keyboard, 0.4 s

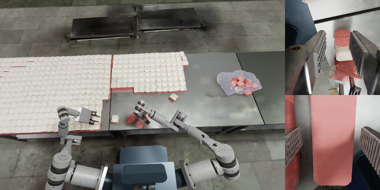R 1 1189 344, 14 98 14, 75 -1 -66, 68. L -357 1087 317, 36 93 10, 12 -15 98, 29. Camera 1256, -1 90 43, 100 1 0

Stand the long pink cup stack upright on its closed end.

R> d4 f20 w6 z3
